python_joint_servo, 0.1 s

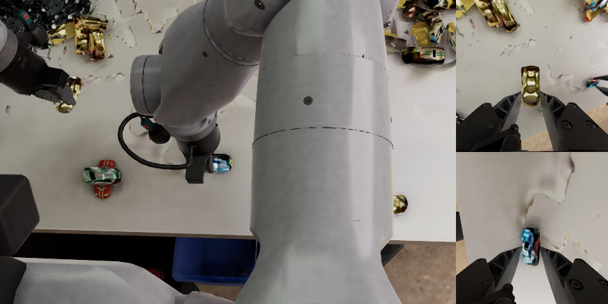R joints 7 -89 -55 -89 89 35 9, 333 -7 20, -1 0 -100, 100 0 -1, 31. L joints 157 55 -108 -88 -135 35 -6, 407 239 92, -1 -21 -98, -25 -95 20, 28. Camera -3 -202 864, 38 18 -91, 7 -98 -16
right.servo_j([0.119, -1.560, -0.959, -1.548, 1.545, 0.607, 0.161])
right.gripper.move(0.031)
left.servo_j([2.744, 0.958, -1.884, -1.528, -2.351, 0.603, -0.105])
left.gripper.move(0.028)

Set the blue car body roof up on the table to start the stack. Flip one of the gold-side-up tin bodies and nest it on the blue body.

right.servo_j([0.117, -1.563, -0.959, -1.550, 1.550, 0.615, 0.141])
right.gripper.move(0.046)
left.servo_j([2.711, 0.851, -1.894, -1.550, -2.099, 0.514, -0.452])
left.gripper.move(0.022)
